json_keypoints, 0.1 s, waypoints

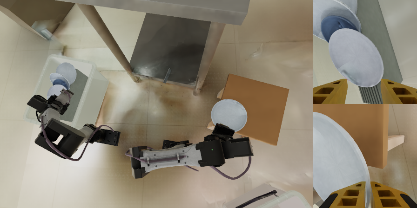R 119 -378 394, 51 -23 -83, -81 19 -55, 3. L 156 489 276, 46 44 -77, -35 -71 -61, 36. Camera 31 -214 1126, 21 17 -96, 17 -98 -14
{"right": {"points": [57.9, -350.2, 493.3, 128.1, -380.2, 400.0, 109.2, -375.8, 387.3]}, "left": {"points": [101.6, 435.2, 368.6, 146.5, 468.8, 258.9, 166.1, 508.3, 293.3]}}

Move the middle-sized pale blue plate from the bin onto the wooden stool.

{"right": {"points": [57.4, -356.6, 481.7, 130.7, -380.7, 389.2, 114.8, -376.8, 377.7]}, "left": {"points": [96.3, 438.2, 352.5, 142.5, 467.7, 242.1, 159.9, 509.8, 274.9]}}
